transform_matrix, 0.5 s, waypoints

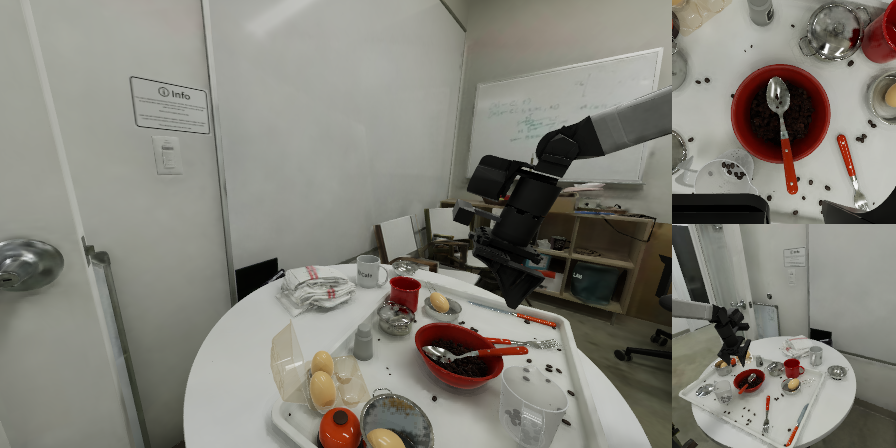R 429 15 204, 28 5 -96, 28 -96 3, 71. Camera 408 533 426, 62 -75 -24, -77 -64 1
matrix: 0.918 0.283 0.278 0.429 0.280 -0.959 0.051 0.015 0.280 0.031 -0.959 0.204; gripper: 0.071

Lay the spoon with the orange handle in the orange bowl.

matrix: 0.919 0.246 0.308 0.430 0.234 -0.969 0.078 0.013 0.318 0.000 -0.948 0.194; gripper: 0.074
